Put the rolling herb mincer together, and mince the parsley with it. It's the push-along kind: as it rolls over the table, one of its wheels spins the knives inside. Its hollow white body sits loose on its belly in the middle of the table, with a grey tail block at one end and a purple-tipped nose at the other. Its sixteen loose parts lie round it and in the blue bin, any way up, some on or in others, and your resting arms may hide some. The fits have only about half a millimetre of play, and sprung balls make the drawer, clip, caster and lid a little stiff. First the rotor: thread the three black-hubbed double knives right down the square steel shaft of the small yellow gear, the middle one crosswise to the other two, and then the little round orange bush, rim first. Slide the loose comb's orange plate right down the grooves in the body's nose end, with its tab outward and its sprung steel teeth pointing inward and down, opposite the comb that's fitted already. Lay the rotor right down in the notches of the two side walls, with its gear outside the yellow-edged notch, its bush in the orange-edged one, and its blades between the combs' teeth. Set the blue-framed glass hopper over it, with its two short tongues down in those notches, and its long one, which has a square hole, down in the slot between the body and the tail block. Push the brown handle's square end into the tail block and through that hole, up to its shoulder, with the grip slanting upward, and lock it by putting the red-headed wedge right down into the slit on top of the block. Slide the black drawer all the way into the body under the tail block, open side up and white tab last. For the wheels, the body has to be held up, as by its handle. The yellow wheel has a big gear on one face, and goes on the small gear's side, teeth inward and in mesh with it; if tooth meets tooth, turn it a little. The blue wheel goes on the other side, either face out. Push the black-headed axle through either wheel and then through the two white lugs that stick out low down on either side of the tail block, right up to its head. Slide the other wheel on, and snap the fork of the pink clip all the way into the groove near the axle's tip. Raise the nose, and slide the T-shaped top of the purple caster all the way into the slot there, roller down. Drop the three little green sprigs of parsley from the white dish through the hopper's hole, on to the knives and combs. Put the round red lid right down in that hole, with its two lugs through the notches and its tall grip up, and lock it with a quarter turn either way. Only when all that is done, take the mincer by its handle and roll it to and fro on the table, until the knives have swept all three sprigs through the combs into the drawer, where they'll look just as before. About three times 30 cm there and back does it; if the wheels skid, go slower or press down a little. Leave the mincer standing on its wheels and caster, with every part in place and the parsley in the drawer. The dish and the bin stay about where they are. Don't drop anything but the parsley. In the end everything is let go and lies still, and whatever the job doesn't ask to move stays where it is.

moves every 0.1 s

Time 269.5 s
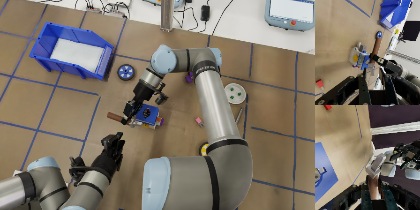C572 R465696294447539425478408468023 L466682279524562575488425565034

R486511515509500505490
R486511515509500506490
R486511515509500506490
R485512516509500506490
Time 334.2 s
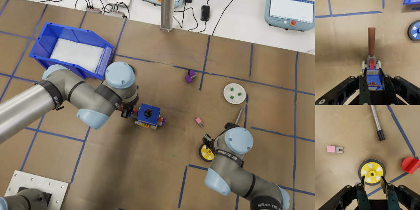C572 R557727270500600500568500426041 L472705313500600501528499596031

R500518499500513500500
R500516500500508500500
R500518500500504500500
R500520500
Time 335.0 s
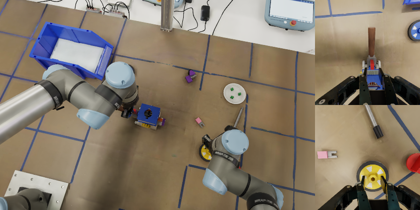C572 R557734270500600500561500421041 L472705313500600501528499596031

R500507499
R500505500500500500460
R500504500500500500460
R500502500500500500460
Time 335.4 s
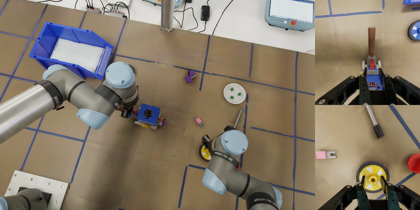C572 R557735270500600500561500421034 L472705313500600501528499596031

hold
R500501499500500500473
R500501499500500500478
R500501499500500500478
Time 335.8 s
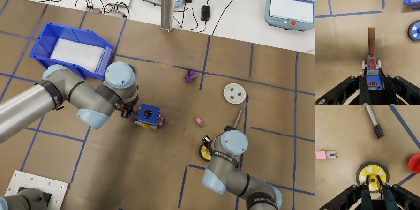C572 R557736270500600500561500421022 L472705313500600501528499596031

R500501499500500500478
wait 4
R500498499
R500496499
R500490499
R500484500
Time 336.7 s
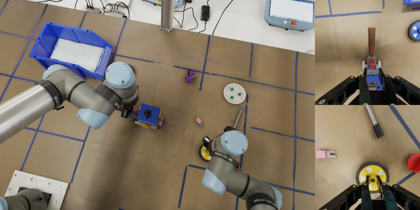C572 R557735270500600500561500421022 L472705313500600501528499596031

R501479501
R501477501
R501476501
R501475501
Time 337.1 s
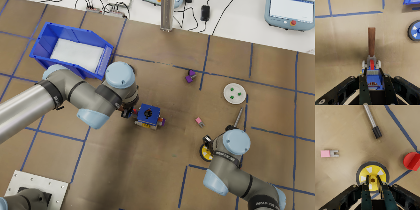C572 R557730270500600500561500421022 L472705313500600501528499596031

R501474501
R501475501
R501481501
R501487501
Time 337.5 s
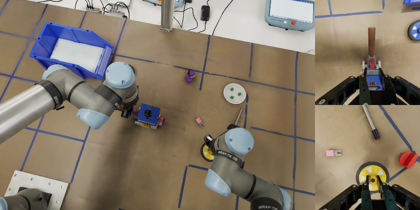C572 R557725270500600500561500421022 L472705313500600501528499596031

R501492501
R501495501
R501497501
hold
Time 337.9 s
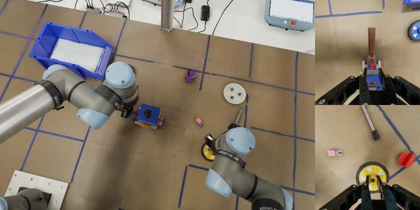C572 R557723270500600500561500421022 L472705313500600501528499596031

hold
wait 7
L501500501
L501500502501502499500
L502500503502505497500
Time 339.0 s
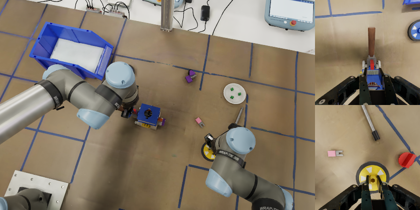C572 R557723270500600500561500421022 L472705313500600501529499596031

L504500505503509494500
L504501506504513492500
L505499507506517489500
L506498509508520487500
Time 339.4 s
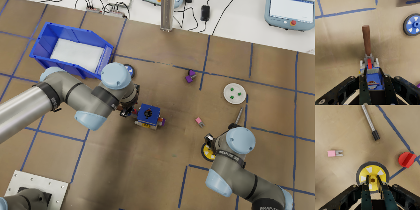C572 R557723270500600500561500421022 L473705314506600504538494592031

L507496510510524485500
L507494511513527484500
L507491511516530483500
L506488511519533483500
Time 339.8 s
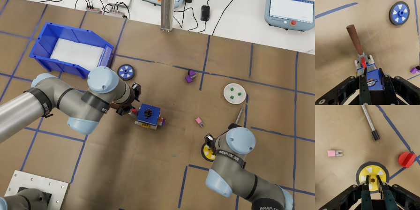C572 R557723270500600500561500421022 L475704317521597510555479581031

L505484510522535483500
L504480509526537483500
L502476507529538484500
L500473504533539485500
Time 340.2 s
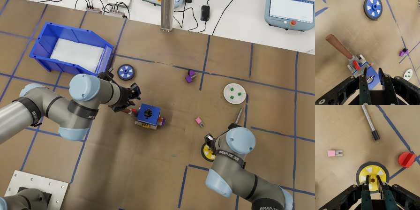C572 R557723270500600500561500421022 L476700319539590520571456555031

L498469501536539487500
L497466497539539489500
L495464493542538491500
L493462489544537493500
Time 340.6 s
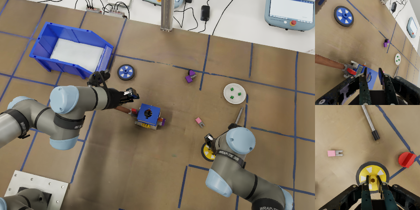C572 R557723270500600500561500421022 L476692319556577531577438513031

L491461484546535495500
L490461480547533496500
L489461477547531498500
L488462474547528499500
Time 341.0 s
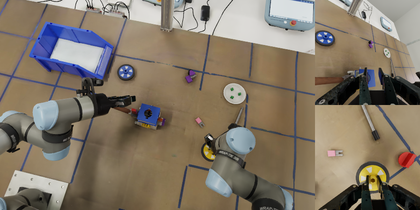C572 R557723270500600500561500421022 L474683315569561539572439467031

L488464472545526501500
L488466471543523502500
L489469470541520502500
L490473471537517503500
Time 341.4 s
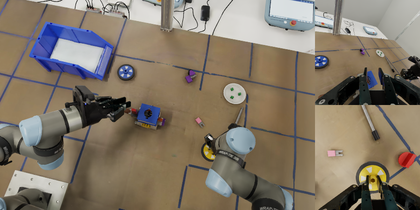C572 R557723270500600500561500421022 L471674309577546544563458434031

L491476473533515503500
L492480476528512503500
L494485480523509502500
L495489485516507502500
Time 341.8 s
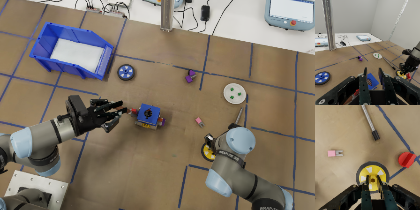C572 R557723270500600500561500421022 L469669303581537546555477420031

L497493490510504501500
L498496494506502501500
L499498496503501500500
L499499498
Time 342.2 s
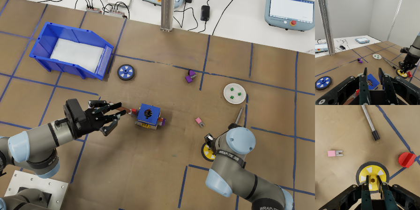C572 R557723270500600500561500421022 L469668301582534546553483417031

hold
R499500501
R496500503499501502490
R491499507497501505490
